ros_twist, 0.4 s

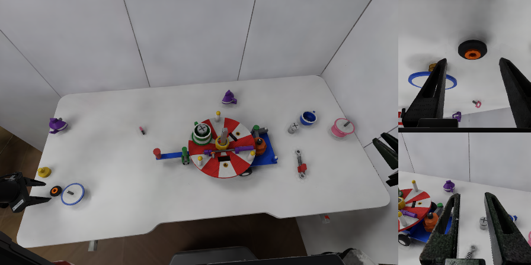R 251 -365 290, 93 35 0, 35 -93 0, 22. L 283 532 48, 20 -32 -93, 85 52 0, 52. Camera 73 61 688, 51 -5 -86, -9 -100 0

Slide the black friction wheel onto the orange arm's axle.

right_twist: {linear: {x: 0.000, y: 0.000, z: 0.000}, angular: {x: 0.00, y: 0.00, z: 0.00}}
right_gripper: {position: 0.023}
left_twist: {linear: {x: 0.014, y: -0.023, z: -0.065}, angular: {x: 0.00, y: 0.00, z: 0.00}}
left_gripper: {position: 0.052}
